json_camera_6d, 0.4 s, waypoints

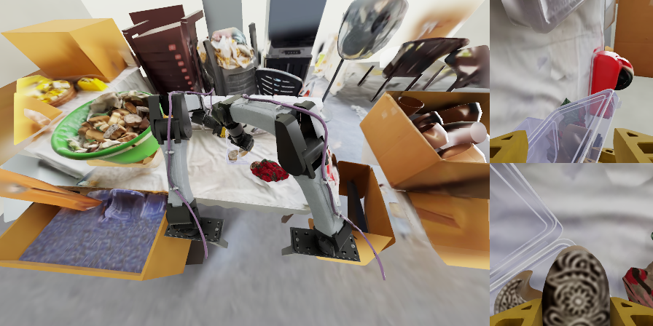R 0 -80 638, 24 31 92, 81 46 -36, 33. L -66 -168 691, 92 26 28, 38 -51 -77, 48. Camera 569, -5 -58 -81
{"right": {"position": [0.000, -0.080, 0.638], "rotation": [0.533, -0.835, 0.140, 0.812, 0.458, -0.363], "gripper": 0.033}, "left": {"position": [-0.066, -0.168, 0.691], "rotation": [0.055, -0.817, 0.573, 0.380, -0.514, -0.769], "gripper": 0.048}}

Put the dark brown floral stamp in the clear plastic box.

{"right": {"position": [-0.014, -0.079, 0.633], "rotation": [0.541, -0.834, 0.109, 0.795, 0.464, -0.392], "gripper": 0.023}, "left": {"position": [-0.066, -0.168, 0.691], "rotation": [0.055, -0.817, 0.574, 0.380, -0.514, -0.769], "gripper": 0.048}}
